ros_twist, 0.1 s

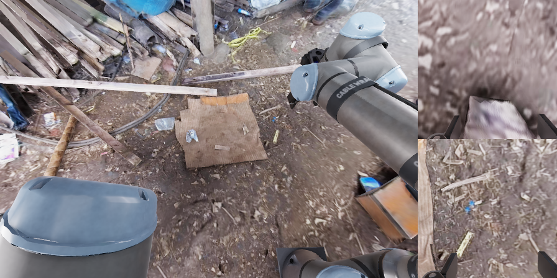R 551 -350 153, 0 0 -100, 11 -99 0, 88. L 148 511 25, 0 0 -100, -60 -80 0, 83. Camera 148 7 748, 42 -1 -91, -2 -100 0

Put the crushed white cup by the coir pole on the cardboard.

right_twist: {linear: {x: 0.000, y: 0.000, z: 0.000}, angular: {x: 0.00, y: 0.00, z: 0.00}}
right_gripper: {position: 0.087}
left_twist: {linear: {x: 0.000, y: 0.000, z: 0.000}, angular: {x: 0.00, y: 0.00, z: 0.00}}
left_gripper: {position: 0.079}
